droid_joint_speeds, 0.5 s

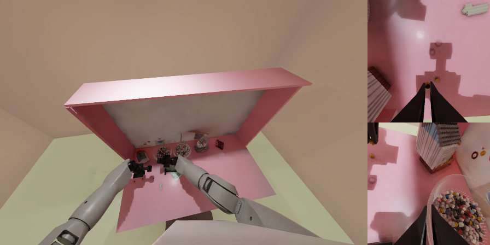R joints -28 9 60 25 15 18 20, 512 273 65, 22 79 -57, 94 -2 33, 7. L joints -3 43 -23 -78 -32 9 60, 404 396 78, 2 -16 -99, -100 -10 0, 8. Torso joints -30. Base. Camera 159 59 1003, 66 0 -75, 0 -100 0

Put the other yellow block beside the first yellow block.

[0.00, 0.01, 0.00, -0.01, 0.00, 0.01, 0.00, 0.98, -0.09, -0.09, 0.03, 0.14, 0.02, 0.02, -0.17, 0.96, 0.000, 0.000, 0.000, 0.000]
